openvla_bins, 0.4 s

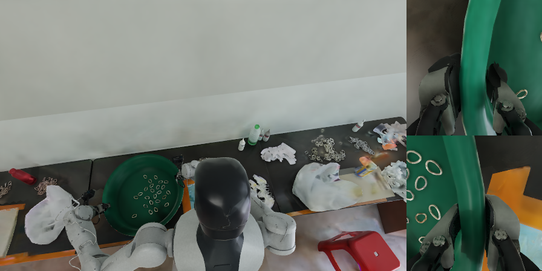R -159 271 1402, -41 33 85, 87 -14 48, 19. L -580 429 1306, 19 11 98, 86 -50 -11, 20. Camera 1400, -2 -54 -84

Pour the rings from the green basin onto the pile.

130 114 108 134 126 130 0 131 115 109 134 125 130 0
